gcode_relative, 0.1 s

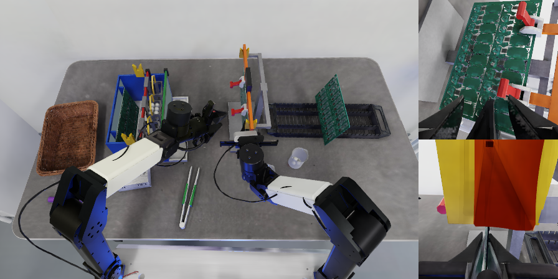R 433 -80 160, 99 4 -16, 4 -100 -1, 2. L 434 -4 183, 55 -71 -43, 27 -33 90, 42. Camera -7 5 870, 47 4 -88, 4 -100 -2

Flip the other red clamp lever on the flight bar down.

T1 G91 G1 X0.1 Y-0.2 Z-0.9 A-0.2 B0.2 C0.1 S0.0
T2 G91 G1 X0.0 Y0.0 Z0.0 A0.0 B0.0 C0.0 S42.0
